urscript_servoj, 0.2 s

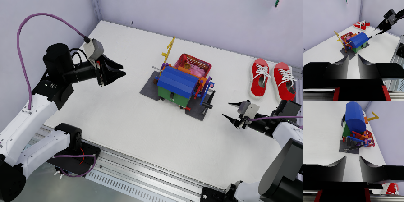R joints -14 83 41 -22 -76 -93, 306 -219 125, 33 92 -22, 85 -19 48, 46. L joints 1 39 33 0 48 5, 251 183 260, 67 -74 -7, -74 -67 0, 28. Camera -153 -67 800, 50 17 -85, 33 -94 1
servoj([-0.2455, 1.4481, 0.7149, -0.3817, -1.3317, -1.6227]) # right
rq_move(122) # right
servoj([0.0137, 0.6837, 0.5736, 0.0071, 0.8413, 0.0815]) # left
rq_move(173) # left

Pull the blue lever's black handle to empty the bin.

servoj([-0.2665, 1.4340, 0.7527, -0.4982, -1.3849, -1.7053]) # right
